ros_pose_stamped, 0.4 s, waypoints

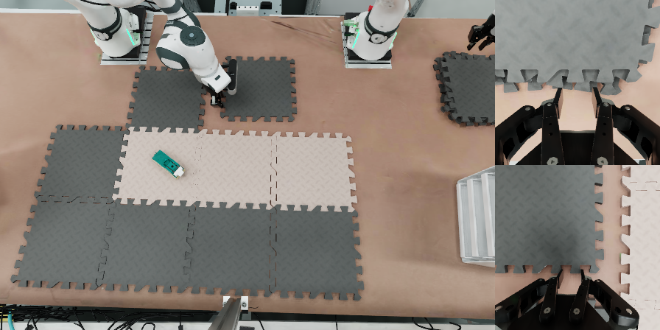R 261 -82 27, -1 13 -99, 100 -2 -2, 42. L 40 915 81, 7 0 -100, -3 -100 0, 42. Camera 872 45 1041, -32 -2 -95, -2 100 -1
right_pose: {position: {x: 0.2606, y: -0.0818, z: 0.0267}, orientation: {x: -0.714, y: -0.697, z: -0.041, w: 0.052}}
right_gripper: {position: 0.0418}
left_pose: {position: {x: 0.0404, y: 0.9154, z: 0.0809}, orientation: {x: 0.999, y: -0.013, z: 0.037, w: 0.001}}
left_gripper: {position: 0.0418}

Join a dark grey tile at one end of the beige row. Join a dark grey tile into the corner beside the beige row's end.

right_pose: {position: {x: 0.2668, y: -0.0812, z: 0.0147}, orientation: {x: -0.706, y: -0.705, z: -0.044, w: 0.045}}
right_gripper: {position: 0.0419}
left_gripper: {position: 0.0417}
